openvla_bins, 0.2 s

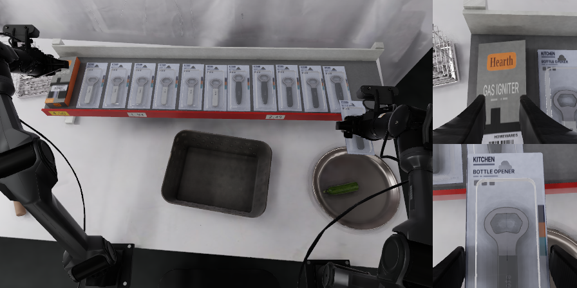R 372 -42 762, 3 -1 100, 100 5 -3, 67. L -469 -220 830, 4 -17 99, 100 2 -4, 27. Camera 881, -1 -40 -92

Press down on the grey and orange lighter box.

137 126 129 129 127 127 158 128 128 128 128 128 128 69
